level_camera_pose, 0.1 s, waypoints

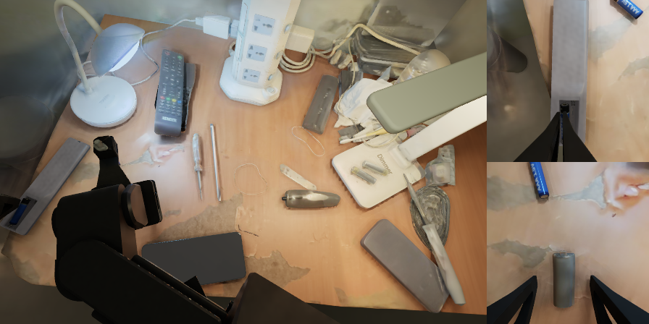R -135 460 104, -8 95 29, 96 0 28, 56. L -315 441 97, 16 90 40, 94 -1 -34, 3. Camera 480, 12 91 39, 99 -13 0
R466615276492595529596500528056 L421610274516590540594499466003

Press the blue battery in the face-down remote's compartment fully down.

R472606278491595531596499530057
